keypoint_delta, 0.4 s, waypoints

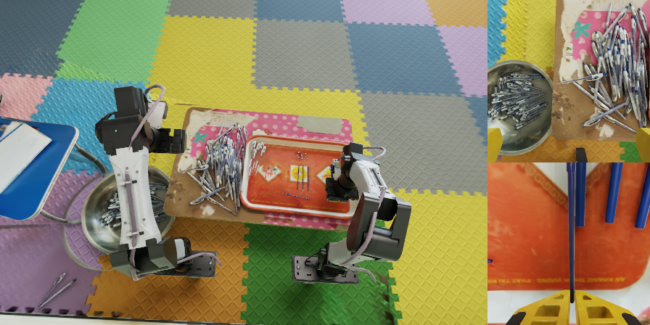R 321 931 348, -1 100 -4, 99 1 -13, 2. L -222 667 416, 4 88 48, 100 -1 -5, 94. Camera 984, 1 89 46, 100 -1 0

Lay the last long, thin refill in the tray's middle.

R398499545505500505496500507 L500500500500500500500499500
